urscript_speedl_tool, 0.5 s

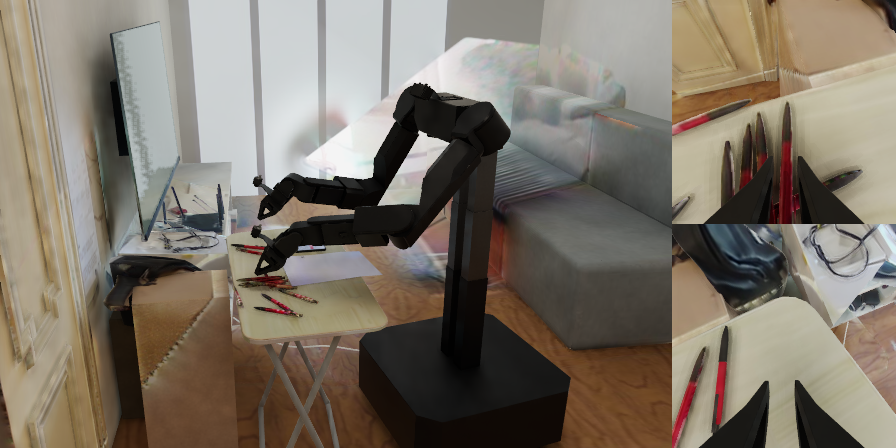R -260 710 2027, -63 75 17, 26 -1 97, 19. L -231 763 1685, -70 71 7, 9 -1 100, 18. Camera 803, 0 34 94, 100 0 0

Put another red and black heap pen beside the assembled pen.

speedl(in_tool([0.000, 0.000, 0.000, 0.00, 0.00, 0.00]), a=5) # right
rq_move(205) # right
speedl(in_tool([-0.023, 0.006, 0.014, 0.00, 0.00, 0.00]), a=5) # left
rq_move(205) # left
